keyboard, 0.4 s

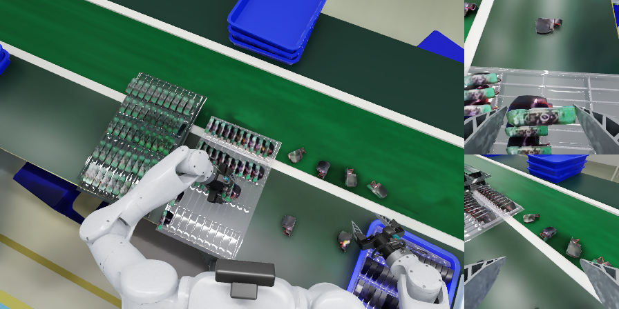R 442 1036 160, -25 56 79, 95 -1 30, 82. L -1 1129 274, 49 85 -16, -31 1 -95, 76. Camera 1258, 1 94 35, 100 -1 0

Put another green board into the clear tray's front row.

L> a112 f2 s42 i2 q1 j5 x16
